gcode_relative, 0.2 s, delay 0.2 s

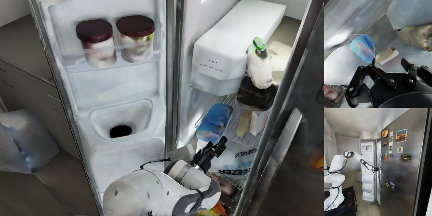R 757 84 73, 99 -10 2, -8 -59 80, 82. Camera 41 -87 905, 63 38 -68, 51 -86 0

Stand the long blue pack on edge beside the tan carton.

G91 G1 X-0.9 Y5.9 Z-10.5 A-7.4 B1.1 C0.4 S81.7
